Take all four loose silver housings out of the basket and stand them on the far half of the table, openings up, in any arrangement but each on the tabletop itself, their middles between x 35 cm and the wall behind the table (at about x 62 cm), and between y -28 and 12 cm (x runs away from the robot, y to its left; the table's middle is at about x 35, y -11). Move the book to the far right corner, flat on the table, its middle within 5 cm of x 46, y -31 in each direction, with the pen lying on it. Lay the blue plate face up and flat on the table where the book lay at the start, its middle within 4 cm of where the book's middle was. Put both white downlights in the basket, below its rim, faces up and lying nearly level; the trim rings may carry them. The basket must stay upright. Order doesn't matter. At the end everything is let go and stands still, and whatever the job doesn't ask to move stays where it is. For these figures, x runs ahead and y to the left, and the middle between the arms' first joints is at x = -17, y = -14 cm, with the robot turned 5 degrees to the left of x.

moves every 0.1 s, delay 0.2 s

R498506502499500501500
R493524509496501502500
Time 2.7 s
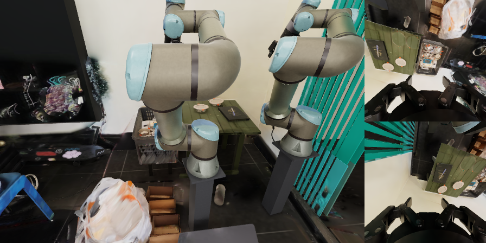C528 R642544540487587547405502470087 L484546494487588546404501471088

R483551516491501504500
R469578520486502504500
R455601515483502504500
R442616503481503501500
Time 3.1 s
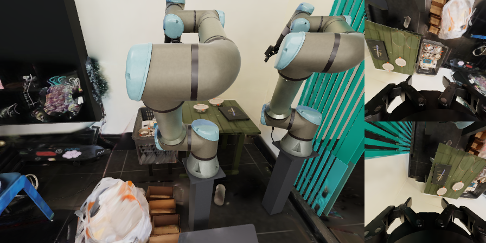C528 R637560545484591538404495471087 L484546494487588546404501471088

R434626485480503499500
R431626466481503495500
R438619449483503493500
R449605438486502491500
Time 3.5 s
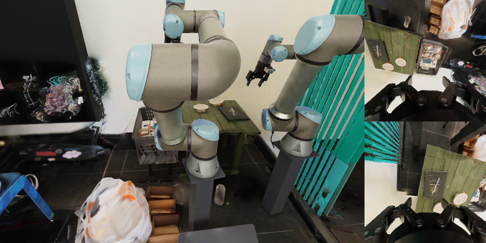C528 R611610538487598513403490478087 L484546494487588546404501471088

R463586437490502490500
R477563446493501491500
R488538465496501494500
R496516484
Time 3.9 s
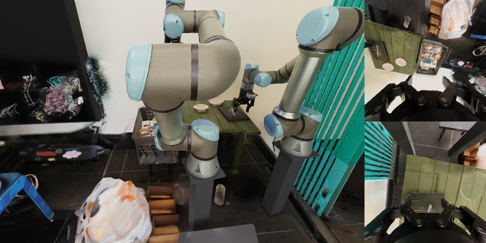C528 R599638519498600501402499480087 L484546494487588546404501471088

R499503497
R500500500
hold
hold
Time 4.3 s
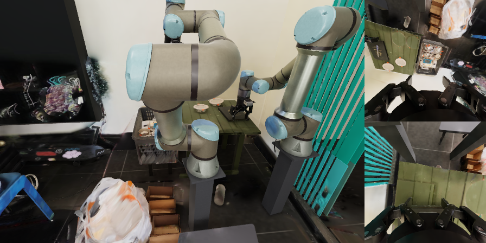C528 R598642515500600499402500481087 L484546494487588546404501471088

R500506501
R500512502
R500516502
R500512501
R499509504
R498506507
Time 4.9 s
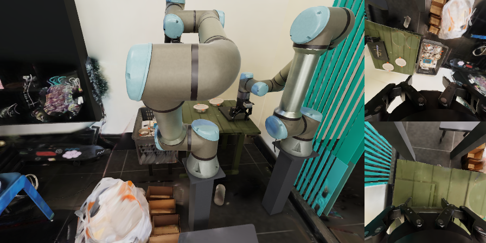C528 R598647515500600499402500481087 L484546494487588546404501471088

R498504510
R499501509
R497499508501502500500
R495499507501503500500
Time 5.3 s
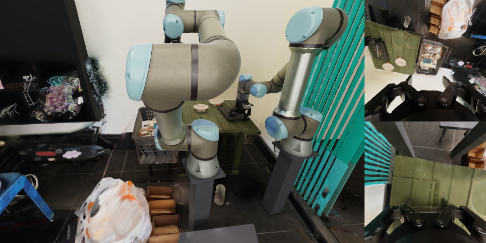C528 R597648518500600499402500481087 L484546494487588546404501471088

R493500507500505500500
R493500508500505500500
R491500510500507500500
R490499512500508500500
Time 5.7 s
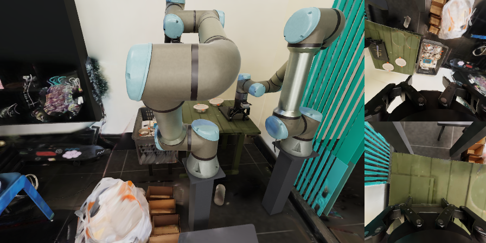C528 R595648521500600500401500487087 L484546494487588546404501471088

R489500514500510500500
R489500514500510500500
R493500509500506500500
R494499509500505500500
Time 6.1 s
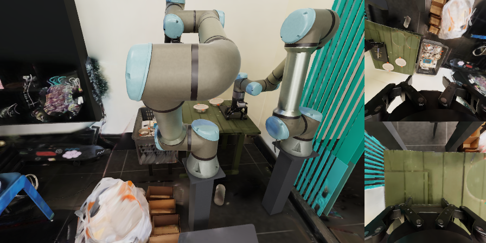C528 R592648525500600499400500498088 L484546494487588546404501471088

R493500510500506500500
R490500514501509501500
R491500514500510500500
R494499510500506500500
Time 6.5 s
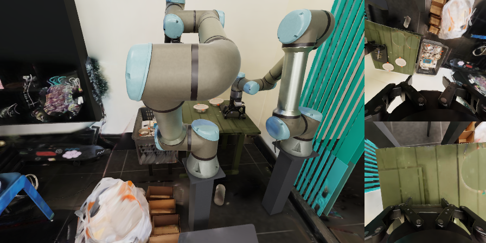C528 R589648528500600500400500506088 L484546494487588546404501471088

R494500510500506500500
R494500511500506500500
R492500516500509500500
R493500515500509500500
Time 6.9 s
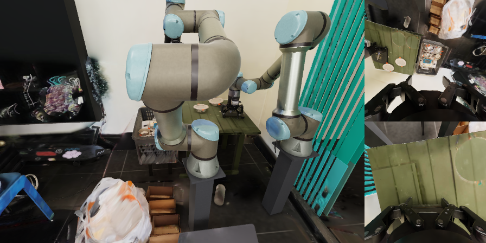C528 R587648532500600500401500515088 L484546494487588546404501471088

R495500510501506500500
R498500510500504500500
R500499513500503500500
R501500517500504500500
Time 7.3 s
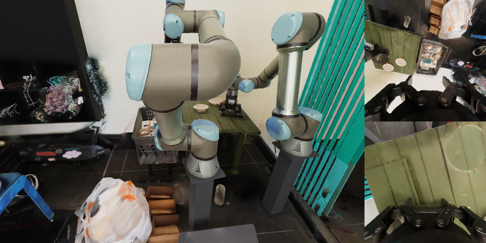C528 R585648536500600500403500523088 L484546494487588546404501471088

R500500517500504500500
R501500517500504500500
R501500512
R502500511
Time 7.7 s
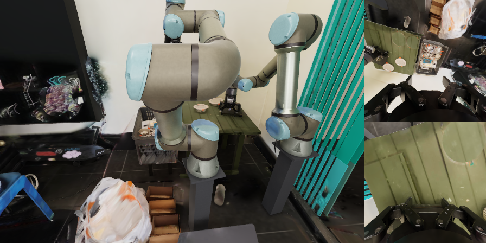C528 R585648543500600499404500528088 L484546494487588546404501471088

R503500513
R505500517
R505500516
R504500514
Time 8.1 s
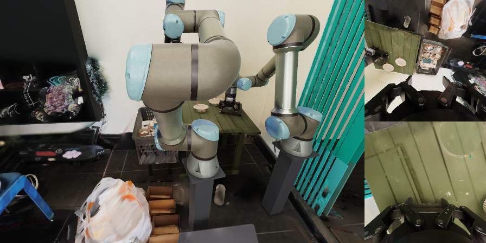C528 R586648547500600499404500529088 L484546494487588546404501471088

R504500513
R503500512
R503500511
R502500507
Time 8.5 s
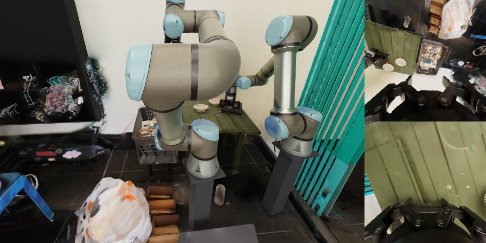C528 R587648551500600499404500529088 L484546494487588546404501471088

R502500506
R502500507
R502500508
R502500507
